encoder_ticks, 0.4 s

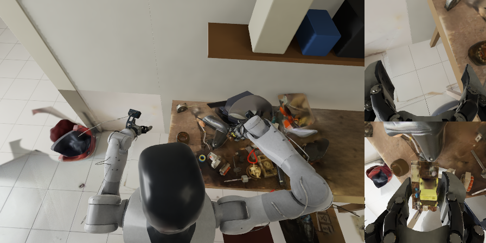R joints 80 -42 -88 -111 89 37 26, 432 -334 262, 41 17 -90, -58 -71 -40, 41. L joints 79 -77 -85 -112 61 -5 -68, 528 187 184, 75 -34 -57, -34 -93 11, 108. Camera -96 -34 1243, 52 -1 -85, 0 -100 1
2962,1565,1048,784,3064,2474,2344,41,2947,1170,1075,776,2741,1992,1277,108

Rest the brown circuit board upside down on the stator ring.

3000,1655,1046,794,3134,2430,2398,0,2931,1186,1076,744,2627,1960,1230,107
